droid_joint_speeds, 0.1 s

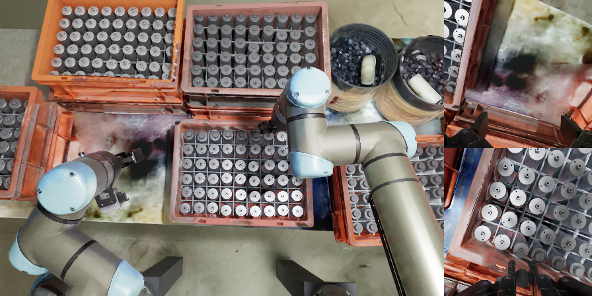R joints 95 -84 103 -113 -89 -16, 516 -121 199, 6 3 -100, -38 93 0, 17. L joints 58 -117 125 -111 -75 -48, 404 296 264, 33 12 -94, -33 94 0, 88. Camera 268 11 1013, 22 3 -97, 2 -100 -2

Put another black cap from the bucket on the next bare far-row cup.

[0.00, 0.27, 0.24, -0.51, 0.00, -0.03, 1.00, 0.00, 0.00, 0.00, 0.00, 0.00, 0.00, 0.01]
